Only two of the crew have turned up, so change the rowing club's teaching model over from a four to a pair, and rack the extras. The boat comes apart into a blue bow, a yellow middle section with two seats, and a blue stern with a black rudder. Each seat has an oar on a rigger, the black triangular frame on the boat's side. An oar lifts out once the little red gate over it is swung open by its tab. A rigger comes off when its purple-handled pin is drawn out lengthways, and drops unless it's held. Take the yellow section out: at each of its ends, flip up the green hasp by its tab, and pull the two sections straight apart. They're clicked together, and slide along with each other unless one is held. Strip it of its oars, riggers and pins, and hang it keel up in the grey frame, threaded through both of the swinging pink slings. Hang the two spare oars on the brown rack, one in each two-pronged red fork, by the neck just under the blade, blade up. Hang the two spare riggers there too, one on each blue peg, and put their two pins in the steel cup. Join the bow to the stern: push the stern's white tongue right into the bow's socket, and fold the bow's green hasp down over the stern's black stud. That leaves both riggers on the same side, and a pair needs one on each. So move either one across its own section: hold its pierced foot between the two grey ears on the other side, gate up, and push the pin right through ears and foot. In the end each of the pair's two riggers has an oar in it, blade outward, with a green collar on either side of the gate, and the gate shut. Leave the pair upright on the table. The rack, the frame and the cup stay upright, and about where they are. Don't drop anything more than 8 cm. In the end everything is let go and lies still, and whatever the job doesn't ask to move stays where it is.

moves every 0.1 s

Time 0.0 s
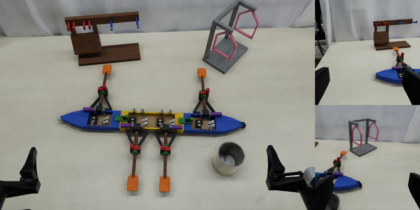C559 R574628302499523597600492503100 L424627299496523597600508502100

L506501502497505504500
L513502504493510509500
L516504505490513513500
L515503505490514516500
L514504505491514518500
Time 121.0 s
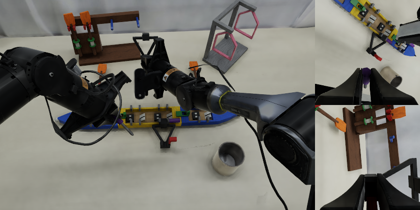C559 R492640374450537578501410543016 L479623317536592518573461556012

R494501530517499501490 L498501499
R494506530518498500490 L498501499
R494508530519498500490 L497501499
R494506527518498500490 L497501499
R495505524515498500490 L498501499
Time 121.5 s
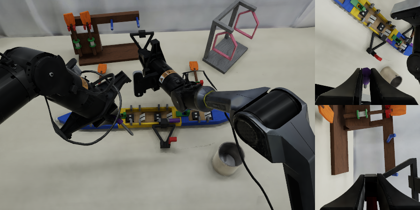C559 R489647385448521583499403524016 L479623317536592518573461556012

R495502521512498501490 L498501499
R496500520511498502490 L498501499
R497499517510499501490 L498501499
R498497512507499501490 L498501499
R498496510505499501490 L498501499
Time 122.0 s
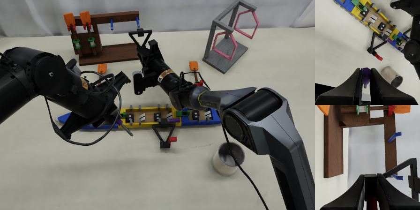C559 R488650391447514584498401515016 L479623317535592517573462556012

R498494510504499501490
R498494512504500502490
R499496512503500502490
R499498512
R500499509
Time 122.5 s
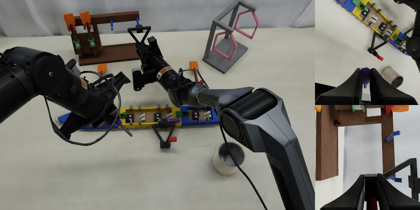C559 R487649395447510584499401512016 L479623317535592517573462556012

R500499506
R500499504
R500498503
R500498503
R500498502
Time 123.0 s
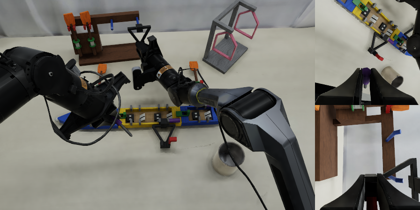C559 R487650396446510584499401512016 L479623317535592517573462557012

R500499502
R501499502
R501499502
R500499502
R500498502
R500498502
R500498501
R500498501
R500498502
R500498502
R500499502
R501498501
R500498507
R499497513502500500490
R498497518
R498499520
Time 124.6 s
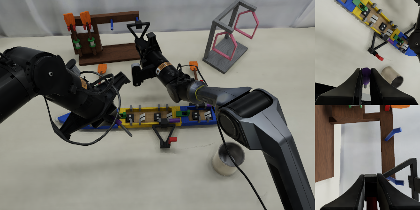C559 R487649399446509584499401511016 L479623317535592517573462557012

R498500521
R498500519
R499500514
R500502511
R500504509
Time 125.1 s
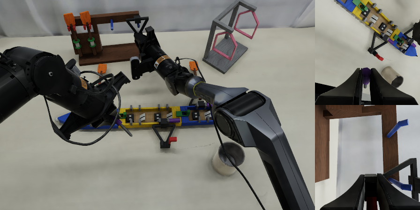C559 R486650406446509584499401510016 L479623317535592517573462557012

R500505508
R500506506
R500507505
R500506504
R500503503
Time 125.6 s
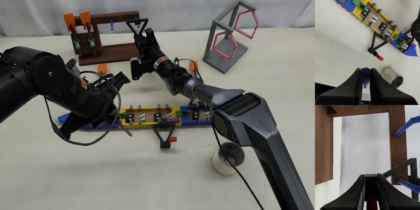C559 R485653407446510584499401511016 L479623317535592517573462557012

R501501502
R501500502
hold
hold
hold
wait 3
